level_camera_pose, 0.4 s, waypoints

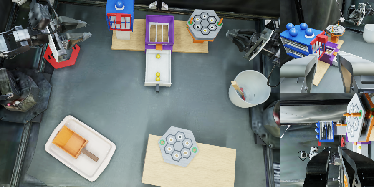R 308 740 437, -85 2 53, 3 100 0, 9. L -151 646 393, 87 27 40, 42 0 -91, 29. Camera 916, 1 96 30, 100 -1 0
R577685359415502553503600500009 L462661348587527540542500409029

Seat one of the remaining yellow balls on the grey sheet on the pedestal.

R563686355418527551538592512015 L462661348588527540542500409030
